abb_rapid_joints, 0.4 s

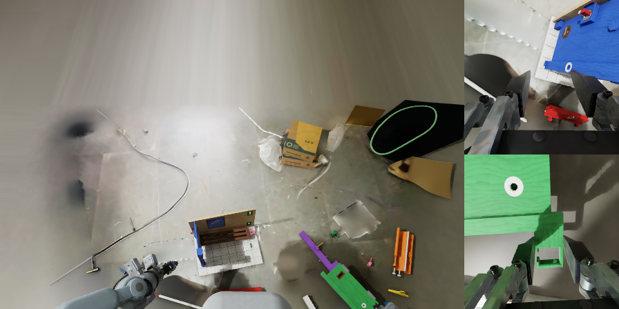R joints -12 8 -102 98 143 11 12, 106 -492 60, 8 -5 -100, -76 -65 -3, 32. L joints 84 3 4 -128 -129 -11 -23, 289 273 245, 43 -23 -88, 45 -79 42, 45. Camera 41 14 1564, 50 2 -87, 1 -100 -2
T_ROB_R: MoveAbsJ [-11.5,7.6,-101.6,97.5,143.2,10.9,12.5], vmax, fine, tool0;
T_ROB_R: g_MoveTo 31.5;
T_ROB_L: MoveAbsJ [83.9,2.6,4.0,-128.4,-129.4,-10.8,-22.8], vmax, fine, tool0;
T_ROB_L: g_MoveTo 45.3;

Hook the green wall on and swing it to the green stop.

T_ROB_R: MoveAbsJ [-10.7,7.8,-102.7,102.1,131.5,14.5,14.7], vmax, fine, tool0;
T_ROB_R: g_MoveTo 0.0;
T_ROB_L: MoveAbsJ [86.9,-1.8,6.9,-128.7,-117.3,-11.3,-15.7], vmax, fine, tool0;
